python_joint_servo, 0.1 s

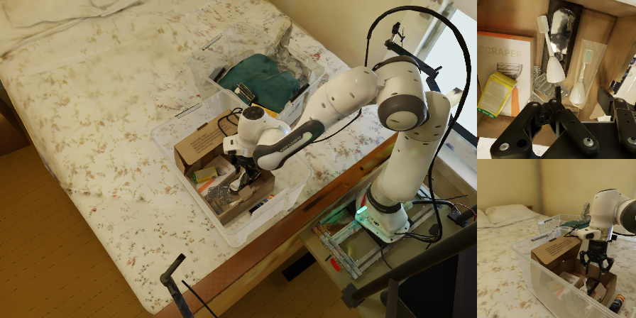R joints 23 13 21 -133 7 147 -68, 374 386 79, -6 15 -99, -96 -28 1, 53. Camera -135 754 1262, 42 -29 -86, -56 -83 0
arm.servo_j([0.400, 0.218, 0.359, -2.315, 0.117, 2.567, -1.184])
arm.gripper.move(0.053)

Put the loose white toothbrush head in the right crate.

arm.servo_j([0.394, 0.371, 0.346, -2.253, 0.085, 2.673, -1.242])
